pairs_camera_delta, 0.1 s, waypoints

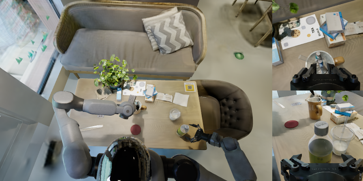R 377 300 1139, -68 -14 72, 54 -76 36, 99. L -1 112 1201, 20 -1 98, 93 33 -18, 27. Camera 1296, -2 -44 -90

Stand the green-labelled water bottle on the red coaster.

R: position x=-6 y=+0 z=+6 rotation rx=+0.2 ry=-0.1 rz=-1.0 grip=+1 | L: position x=+0 y=+0 z=+0 rotation rx=+0.1 ry=-0.4 rz=+0.0 grip=+1
